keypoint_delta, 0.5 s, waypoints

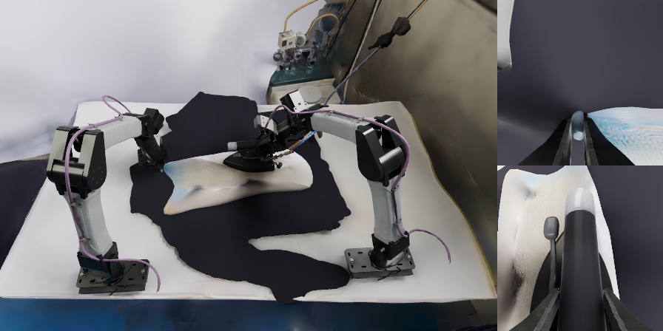R 40 749 553, -79 60 -7, -6 4 100, 31. L -327 835 510, 1 100 -1, 96 0 28, 9. Camera 869, 0 85 53, 100 -1 0

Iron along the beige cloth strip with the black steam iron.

R596524481511513520517516457 L500500500492500498508500502
